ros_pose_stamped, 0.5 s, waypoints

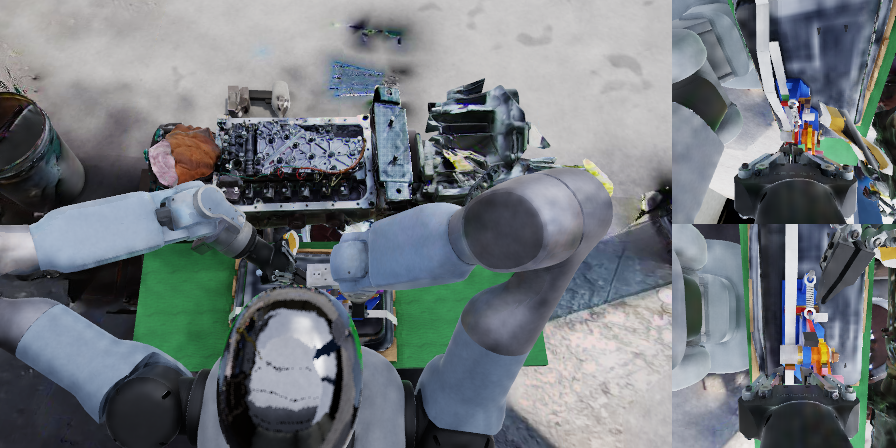R 231 -84 650, 0 -5 -100, 100 5 0, 26. L 255 18 705, -23 -69 -68, 97 -14 -19, 5. Camera -28 -38 1726, 38 1 -92, 6 -100 1
right_pose: {position: {x: 0.2313, y: -0.0840, z: 0.6502}, orientation: {x: 0.689, y: 0.724, z: -0.018, w: 0.020}}
right_gripper: {position: 0.0255}
left_pose: {position: {x: 0.2546, y: 0.0179, z: 0.7049}, orientation: {x: 0.669, y: 0.628, z: -0.350, w: 0.189}}
left_gripper: {position: 0.0054}

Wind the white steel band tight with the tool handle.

right_pose: {position: {x: 0.2235, y: -0.1521, z: 0.7301}, orientation: {x: 0.690, y: 0.722, z: 0.037, w: -0.030}}
right_gripper: {position: 0.0262}
left_pose: {position: {x: 0.2653, y: -0.0639, z: 0.7668}, orientation: {x: 0.692, y: 0.657, z: -0.272, w: 0.128}}
left_gripper: {position: 0.0360}
